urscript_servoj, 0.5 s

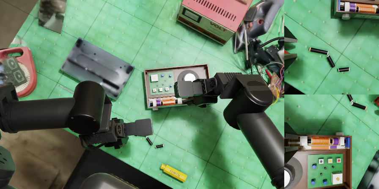R joints -55 -22 89 -66 1 5 62, 411 -30 61, -21 31 -93, 83 56 0, 15. L joints -8 40 -49 -126 65 84 35, 200 105 65, 11 -19 -98, -82 -58 2, 20. Camera 202 35 1059, 14 8 -99, 48 -88 0
servoj([-0.9634, -0.3766, 1.5525, -1.1515, 0.0173, 0.0790, 1.0847]) # right
rq_move(220) # right
servoj([-0.1443, 0.6939, -0.8588, -2.2054, 1.1296, 1.4652, 0.6072]) # left
rq_move(206) # left

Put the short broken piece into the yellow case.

servoj([-0.7611, -0.7843, 1.4692, -1.6615, -0.1190, 0.2017, 0.8501]) # right
rq_move(175) # right
servoj([-0.2134, 0.7349, -0.9411, -2.1845, 1.2097, 1.3971, 0.6611]) # left
rq_move(208) # left
